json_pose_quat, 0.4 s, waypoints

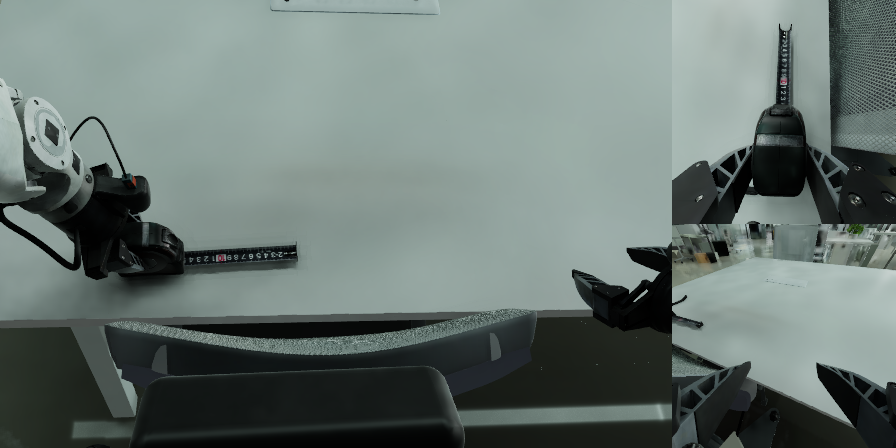R 352 -396 143, 73 33 -60, 39 -92 -2, 80. L 440 176 44, 3 -37 -93, -100 -6 0, 42. Camera -7 12 856, 51 -10 -85, -6 -99 8
{"right": {"position": [0.352, -0.396, 0.143], "rotation": [0.099, -0.878, -0.174, -0.435], "gripper": 0.080}, "left": {"position": [0.440, 0.176, 0.044], "rotation": [0.130, 0.714, -0.674, 0.140], "gripper": 0.042}}

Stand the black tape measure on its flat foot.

{"left": {"position": [0.432, 0.179, 0.044], "rotation": [0.137, 0.693, -0.696, 0.133], "gripper": 0.000}}
